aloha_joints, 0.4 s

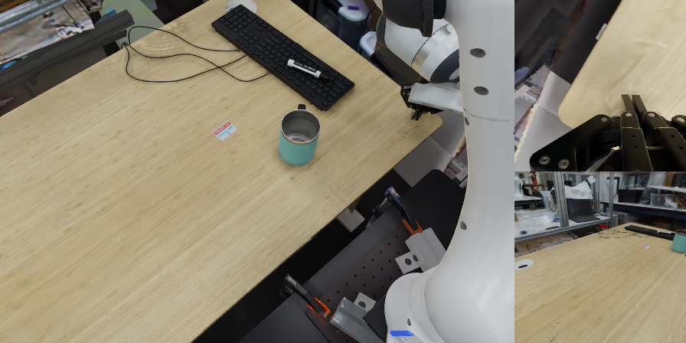R joints -12 41 -33 -129 58 154 -36, 302 -394 31, 0 1 -100, 85 52 1, 5. Camera 117 286 842, 35 -29 -89, -64 -77 0
[-0.214, 0.711, -0.569, -2.252, 1.008, 2.693, -0.630, 0.05]

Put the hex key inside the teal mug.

[-0.110, 0.616, -0.579, -2.265, 0.829, 2.681, -0.748, 0.00]
